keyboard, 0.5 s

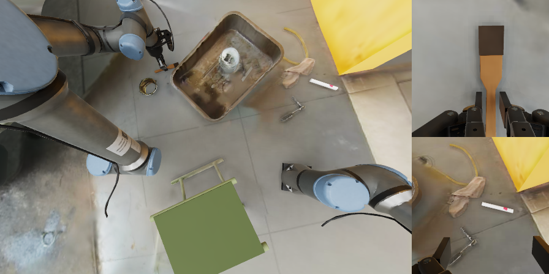R 530 219 221, 5 87 48, 99 1 -13, 87. L -280 621 497, -1 100 0, 31 0 -95, 21. Camera 641, -6 99 12, 100 6 0

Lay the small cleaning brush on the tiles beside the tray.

L> z16
